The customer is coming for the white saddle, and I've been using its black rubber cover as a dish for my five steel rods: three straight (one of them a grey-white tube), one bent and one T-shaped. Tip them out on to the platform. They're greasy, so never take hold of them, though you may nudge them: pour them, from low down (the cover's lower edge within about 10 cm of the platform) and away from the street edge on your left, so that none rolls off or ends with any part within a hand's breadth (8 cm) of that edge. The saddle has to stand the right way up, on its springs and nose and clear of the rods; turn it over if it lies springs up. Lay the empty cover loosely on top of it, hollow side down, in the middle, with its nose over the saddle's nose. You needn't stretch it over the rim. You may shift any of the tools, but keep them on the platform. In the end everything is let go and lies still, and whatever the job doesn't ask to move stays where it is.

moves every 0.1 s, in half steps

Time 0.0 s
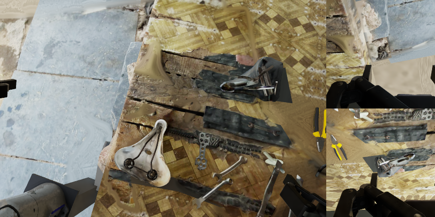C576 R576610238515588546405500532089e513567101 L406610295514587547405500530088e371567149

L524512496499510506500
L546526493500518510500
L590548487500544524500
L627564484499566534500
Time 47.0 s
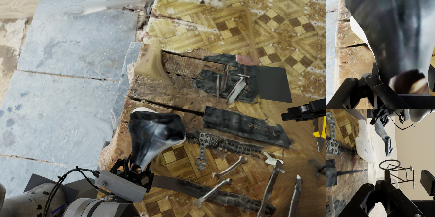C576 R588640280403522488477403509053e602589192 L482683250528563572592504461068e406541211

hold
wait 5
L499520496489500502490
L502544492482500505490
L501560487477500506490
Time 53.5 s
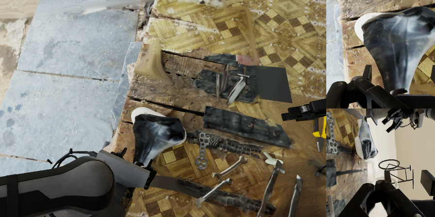C576 R588640280403521488478403509053e602589191 L482668253523579557592502460088e380540217

done
